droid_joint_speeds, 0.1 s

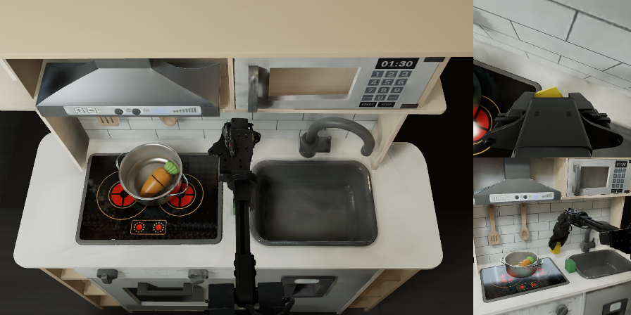R joints -2 20 -17 6 61 -21, 448 1 63, 43 10 -90, 28 -96 4, 38. Camera 0 2 869, 46 -1 -89, -6 -100 -2

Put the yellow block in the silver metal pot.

[0.13, -0.20, 0.11, 0.26, -0.08, -0.64, 1.00]
